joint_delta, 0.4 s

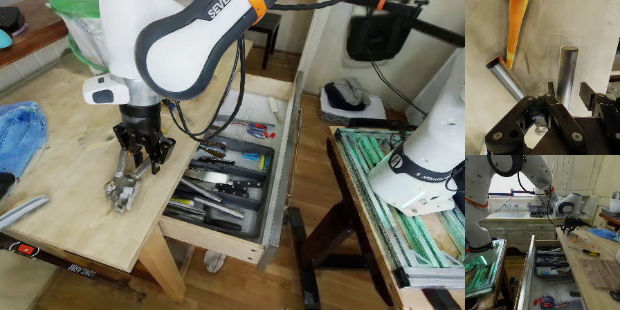R joints -19 32 22 -104 1 138 -71, 673 46 27, 8 21 -98, -93 36 0, 42. Camera 498 367 448, -4 -66 -75, -100 -1 6

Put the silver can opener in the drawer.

R501505500509499496500501
